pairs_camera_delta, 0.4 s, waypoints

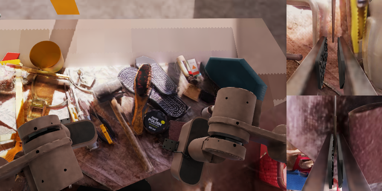R 105 169 625, -6 27 96, 32 -91 27, 3. L -208 143 609, -17 29 94, 95 -21 23, 11. Camera 651, 7 -27 -96

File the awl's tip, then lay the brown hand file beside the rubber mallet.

R: position x=+0 y=+0 z=+0 grip=-3 | L: position x=-1 y=-5 z=+2 rotation rx=+0.4 ry=-0.1 rz=-0.1 grip=+1
